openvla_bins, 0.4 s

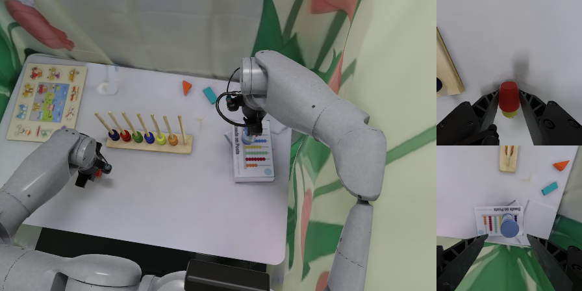R 94 -70 954, 0 29 96, -1 -96 29, 70. L -398 81 1097, -10 29 95, -27 91 -31, 31. Camera 1092, 0 -32 -95

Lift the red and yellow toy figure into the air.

123 133 128 142 124 119 229 129 124 110 126 128 119 0
